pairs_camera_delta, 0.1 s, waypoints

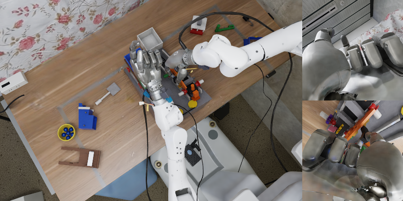R 100 -87 1017, 19 54 82, 44 70 -56, 8, tips -55 -153 232, -54 -168 233, -29 -143 139, -8 -143 134, 11 -149 126. L -35 -153 713, 11 -43 -90, -21 -89 40, 19, tips -62 152 219, -61 180 220, -33 153 124, -12 156 120, 8 161 112. Camera 1205, 0 -24 -97

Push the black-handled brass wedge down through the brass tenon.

R: position x=+3 y=+2 z=+7 rotation rx=+0.0 ry=+0.0 rz=+0.3 grip=-8 thumb thumb_x=-1 thumb_y=+1 thumb_z=+0 | L: position x=+0 y=+0 z=+1 rotation rx=+0.2 ry=-0.2 rz=+0.0 grip=+2 thumb thumb_x=+0 thumb_y=+0 thumb_z=+0 index index_x=+0 index_y=+0 index_z=+0 middle middle_x=+0 middle_y=+0 middle_z=+0
